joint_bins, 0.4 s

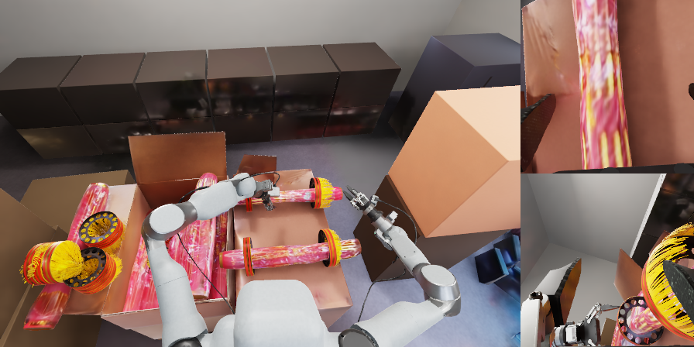R joints -157 -25 86 59 157 -26 -64, 659 -394 946, 74 65 17, 29 -8 -95, 70. L joints 130 71 -86 -75 -66 20 30, 657 -52 886, 38 -45 -81, -91 -4 -40, 99. Camera -52 35 1901, 65 -1 -76, -1 -100 1

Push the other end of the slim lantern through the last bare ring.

132 138 126 143 124 134 129 178 123 126 126 121 126 132 127 255
